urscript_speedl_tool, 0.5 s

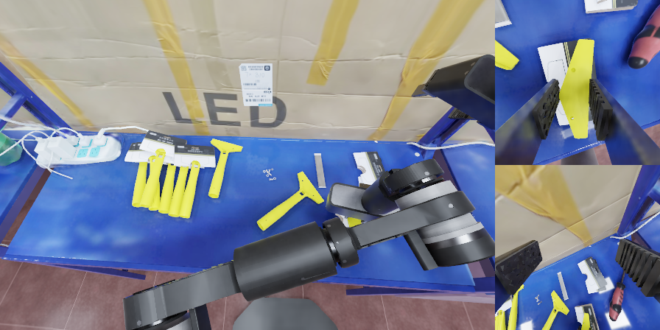R 358 319 323, 6 73 68, 87 31 -40, 79. L 234 512 165, 18 97 16, 94 -12 -31, 29. Camera 559, -3 86 51, 100 3 0

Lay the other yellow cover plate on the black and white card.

speedl(in_tool([0.000, 0.000, 0.000, 0.00, 0.00, 0.00]), a=5) # right
rq_move(1) # right
speedl(in_tool([-0.005, -0.006, 0.032, 0.00, 0.00, 0.00]), a=5) # left
rq_move(181) # left
